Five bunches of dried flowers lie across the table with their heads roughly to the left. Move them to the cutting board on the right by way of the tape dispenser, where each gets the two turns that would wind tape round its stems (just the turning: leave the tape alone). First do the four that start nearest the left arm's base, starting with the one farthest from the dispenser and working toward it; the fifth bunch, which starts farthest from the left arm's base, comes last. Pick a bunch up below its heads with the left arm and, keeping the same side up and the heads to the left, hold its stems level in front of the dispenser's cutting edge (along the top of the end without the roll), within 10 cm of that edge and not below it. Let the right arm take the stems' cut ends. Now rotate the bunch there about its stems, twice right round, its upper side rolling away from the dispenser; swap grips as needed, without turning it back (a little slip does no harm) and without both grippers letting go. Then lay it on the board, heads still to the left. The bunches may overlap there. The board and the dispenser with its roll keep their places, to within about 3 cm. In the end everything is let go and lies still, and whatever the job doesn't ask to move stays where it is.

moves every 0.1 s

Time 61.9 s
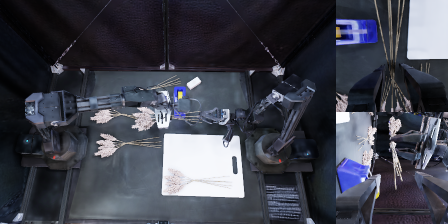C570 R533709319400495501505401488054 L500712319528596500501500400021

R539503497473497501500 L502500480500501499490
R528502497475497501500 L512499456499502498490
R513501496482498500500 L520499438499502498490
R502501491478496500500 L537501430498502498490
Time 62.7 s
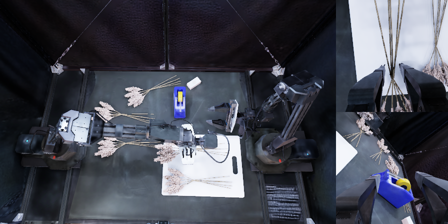C570 R542710320400496502505425567054 L527715282532595495498496400021

R501499497445497500500 L566537469499501498490
R501499497445497499500 L547543481
R502499497445497499500 L528546490499501498490
R502500498445497499500 L515536496
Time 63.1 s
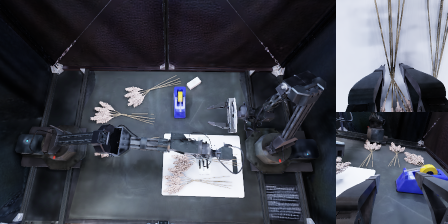C570 R543709320400498502503490599054 L542731275533594494497495400021

R501500498445497499500 L510527499
R501499498446498499500 L507512500
R501499499446498499500 L505503500
R501500499455499500500 L504497500500500498518
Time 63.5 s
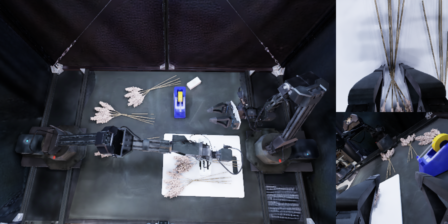C570 R543709320400500502502558581054 L543737275533594494497494400022

R501499499463499500500 L503497500500500498518
R500500498475499500500 L502498500500500499515
R500500498485499500500 L501498500
R500501498494498499500 L501497500
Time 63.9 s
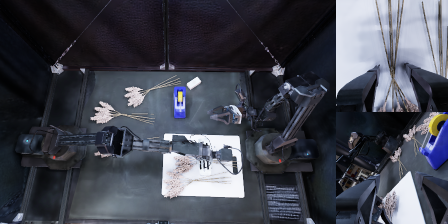C570 R544709321400501502502581559054 L544737275534594494497494400038

R499500497 L502498501
R499500497 L501498500
R499500497 L501497501
R499500497
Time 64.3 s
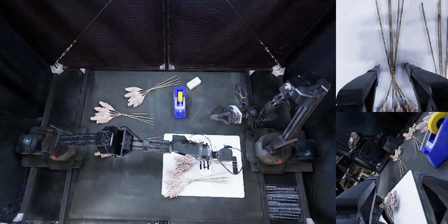C570 R544709321400501502502582557054 L544737275534594494497494400038

R499500497
R499500498 L500498501
hold
hold
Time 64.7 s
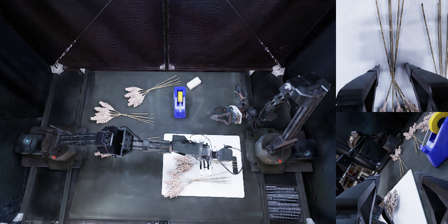C570 R544709320400501501502581558054 L544737275534594494497495400038

hold
L499493500
L498488500
L496476500
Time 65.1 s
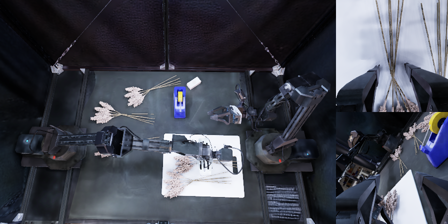C570 R544709320400501501502581558054 L544736275534594494497495400038

L495465501
L479460506
L464460510
L443466516500500501500
